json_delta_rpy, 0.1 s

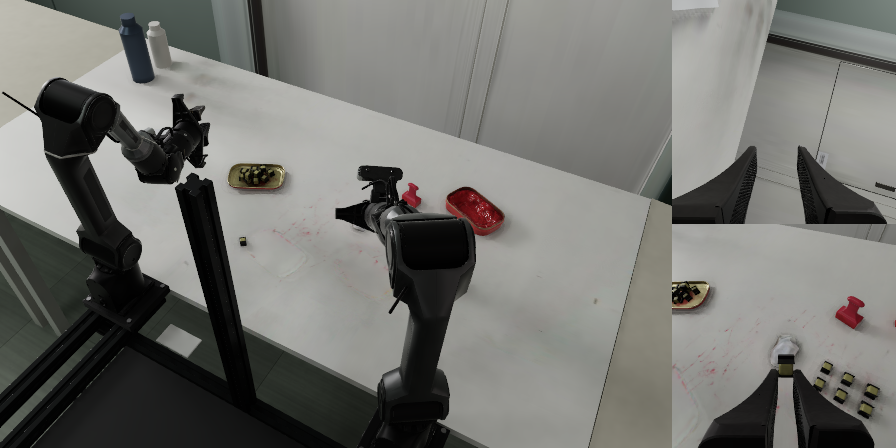R 342 -62 114, 61 45 -65, 51 -85 -10, 12. L 363 376 173, 93 32 -17, 10 23 97, 33. Camera -400 -388 925, 60 33 -72, 49 -87 0

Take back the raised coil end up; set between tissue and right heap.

{"right": {"position": {"x": 0.9, "y": -3.9, "z": -12.4}, "rotation": {"roll": -3.0, "pitch": 6.8, "yaw": -5.1}, "grip": 0.06}, "left": {"grip": 0.34}}
